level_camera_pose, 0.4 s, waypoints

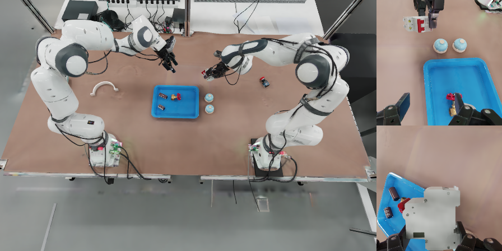R 154 1020 749, -58 81 -3, 76 56 32, 65. L -73 950 774, 54 80 -25, -16 -19 -97, 65. Camera 1170, 1 93 37, 100 -1 0
R538755437442581497576556532065 L482737443554580475484481403065

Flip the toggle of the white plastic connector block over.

R519752439433574500574566513025 L488735447563569464475475407065
